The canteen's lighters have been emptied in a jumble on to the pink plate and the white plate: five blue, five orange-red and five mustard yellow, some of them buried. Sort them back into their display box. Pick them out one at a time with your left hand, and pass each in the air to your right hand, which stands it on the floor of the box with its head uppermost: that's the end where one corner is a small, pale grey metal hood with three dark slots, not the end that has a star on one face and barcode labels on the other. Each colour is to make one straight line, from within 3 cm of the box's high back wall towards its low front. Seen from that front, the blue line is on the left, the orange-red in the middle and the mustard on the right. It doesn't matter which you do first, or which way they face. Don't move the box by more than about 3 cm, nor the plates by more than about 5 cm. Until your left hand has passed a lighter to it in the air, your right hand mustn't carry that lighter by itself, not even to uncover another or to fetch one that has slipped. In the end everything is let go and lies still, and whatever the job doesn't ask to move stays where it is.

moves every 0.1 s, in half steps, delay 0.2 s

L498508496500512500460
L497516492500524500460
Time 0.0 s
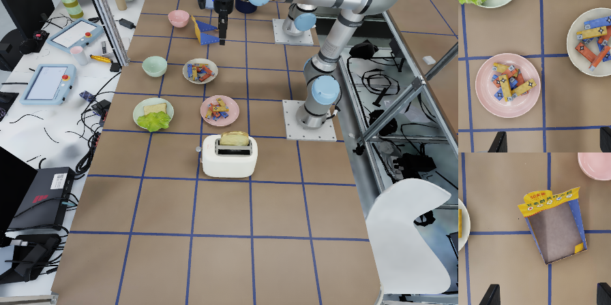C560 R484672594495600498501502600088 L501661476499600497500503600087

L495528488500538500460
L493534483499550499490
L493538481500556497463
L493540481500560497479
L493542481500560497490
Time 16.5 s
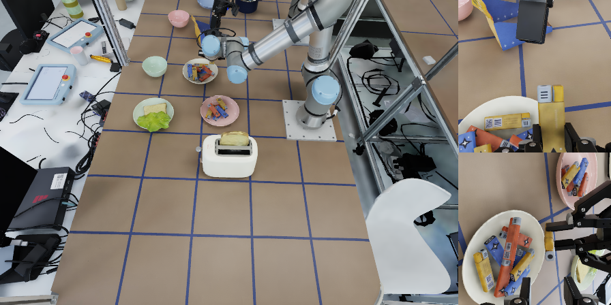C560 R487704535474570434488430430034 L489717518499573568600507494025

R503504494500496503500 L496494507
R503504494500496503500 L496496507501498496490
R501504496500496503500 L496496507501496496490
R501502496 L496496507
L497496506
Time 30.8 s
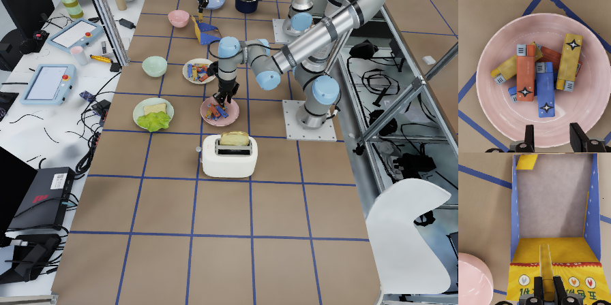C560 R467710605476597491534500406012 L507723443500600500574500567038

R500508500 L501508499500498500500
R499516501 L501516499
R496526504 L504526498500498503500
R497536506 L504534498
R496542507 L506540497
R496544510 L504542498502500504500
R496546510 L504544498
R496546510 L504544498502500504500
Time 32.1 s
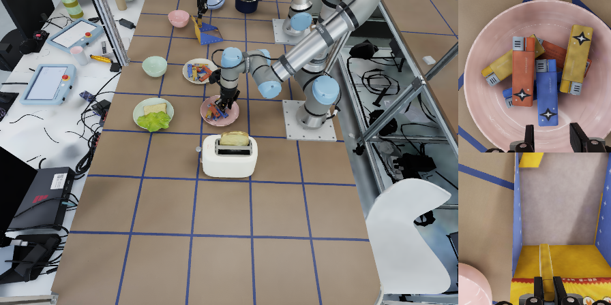C560 R466721607475597491535500406012 L509734442497600501573502568038

R501548501 L499544501
R500548500 L499540501
R497550500 L497536500
R494548497 L497532500
R496542499 L499526501
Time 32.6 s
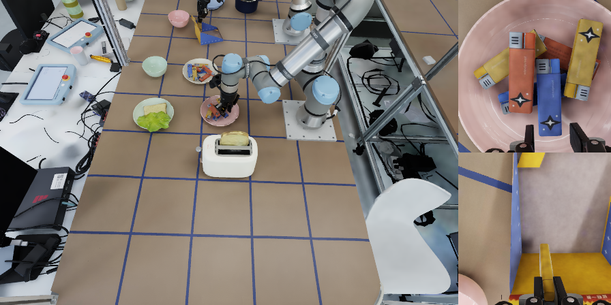C560 R465729607475597491535500406012 L509741442496600501573502568038

R497534497 L499522501
R499528499 L499514501
R501522499 L499510501
R501516499 L499506501501500501462
R501510499 L499502501501500501462
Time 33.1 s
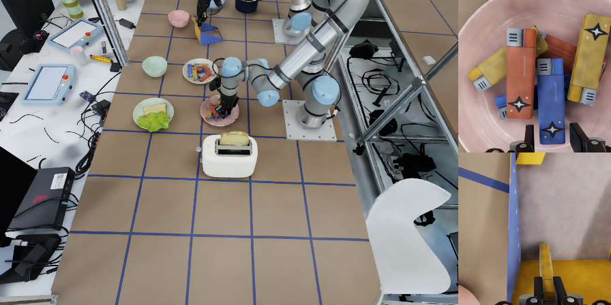C560 R465733607475596491535500406012 L508744442496600501573502568038

R501506499499500499514 L499502501501500501462
R503504500499500499506
R503504500499500499506 L500500500501502501475
R503504500499500499506 L500500500500502500475
L500500500500500500475
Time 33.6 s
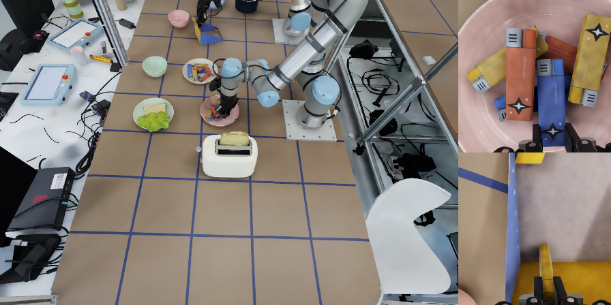C560 R465734607476597491535500406019 L508744442496600501573502568025

hold
hold
hold
hold
hold
hold
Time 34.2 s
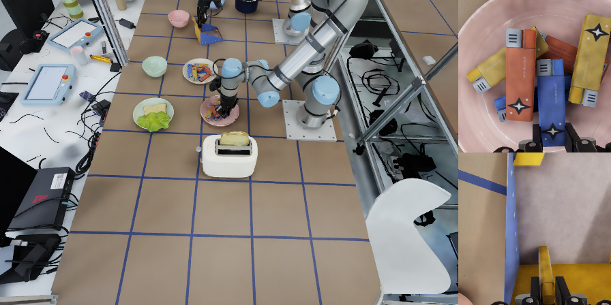C560 R465735607476597490535499406018 L508744442496600502573502568025

hold
L500494500
L500488500
R500486500 L500478500
R500474500 L499466499
R500464500 L499460499
R497456500 L499458499
R497452500 L499458499
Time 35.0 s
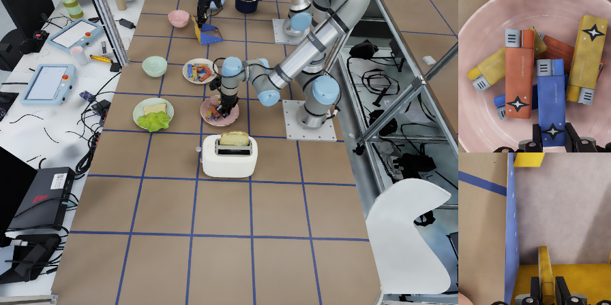C560 R465733607476597490535499406018 L509742443496600502573502568025

R500452497501500501515 L497460500
R501452493500500500515 L496460502
R506456484499502501515 L496462504501502501490
R511460475494502500515 L495464509503504500490
R515466468492504500500 L495466514506506503490
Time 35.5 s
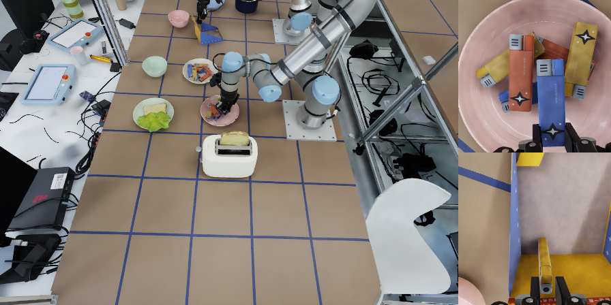C560 R465727606476597491535500406031 L509736443496600502573502568025

R518472462492504500500 L493468520507510501490
R521480459489504501500 L491472525510510501490
R522484458489504501500 L492474527510512501490
R522486455489506501500 L490476529511512502490
R522488455487506499500 L489478530511512502490
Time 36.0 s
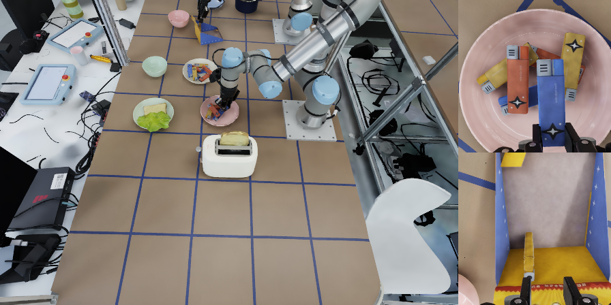C560 R468722601475596487532495406033 L508732446497600506576499565025

R522490455487506499500 L489482533511512502490
R522490455487506499500 L489484533511512502490
R522490455487506499500 L489486533511512502490
R522490455489506501500 L488486535511512502490
R522490455489506501500 L488488535511512502490
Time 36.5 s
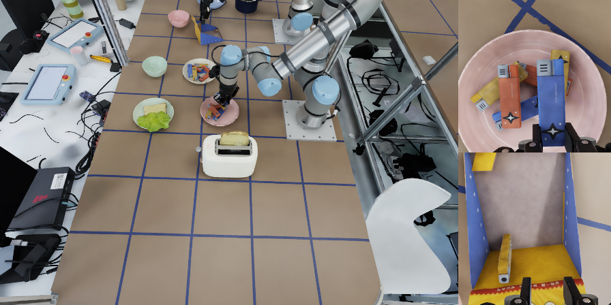C560 R471721595475595482530490405033 L507729450497599511579496561025

R522490455487506502500 L488490535513512501490
R522490455486504501500 L489492536513512501490
R520490454486504501500 L489492536513512501490
R520490454487504499500 L489494536513512504490
R520490454487506499500 L489494536513512504490
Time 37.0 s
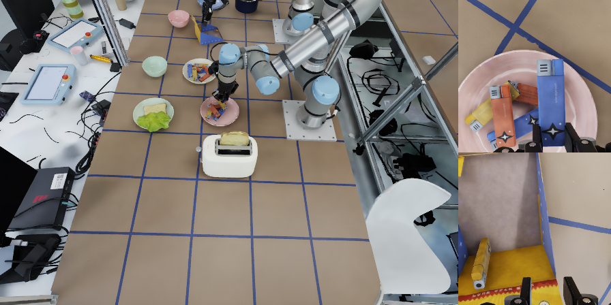C560 R474720588475594476527483405033 L505728456497598518583492555025

R519490452487506499500 L489494536513512504490
R519490452487506499500 L489494536513512504490
R517490451487506499500 L486494536511512502490
R516490452487504499500 L486494536511512502490
R514488451487504499500 L486494536511512502490
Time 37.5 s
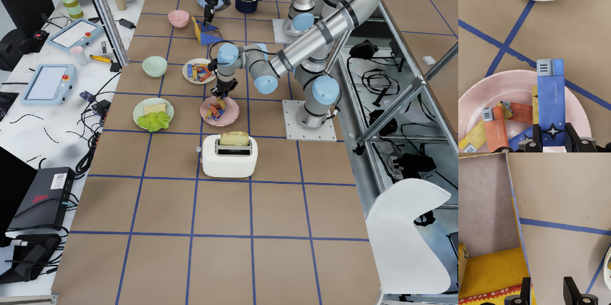C560 R477719582474592471524477406033 L504727461497597524586490550025

R514488451487504499500 L488496537513512504490
R514488451487506499500 L489496536513512504490
R513490450487506499500 L489496536512512505490
R513490450487506499500 L489494536512512505490
R513490450487506499500 L488494537512512505490
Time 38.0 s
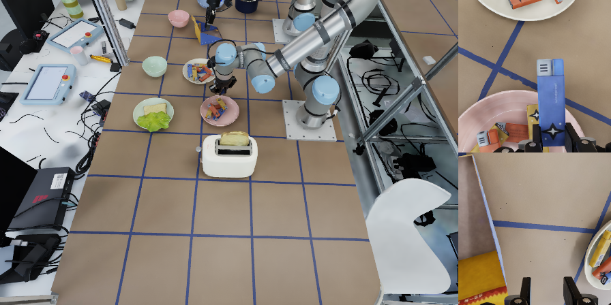C560 R479717574474590466521471407033 L503727467498595531589488543025

R513490450487504499500 L488494537513512504490
R512490451487504499500 L489494536513512504490
R512490451487504499500 L489494536513512504490
R512490451489504498500 L489496536512512505490
R512490451489506498500 L488496537512512505490
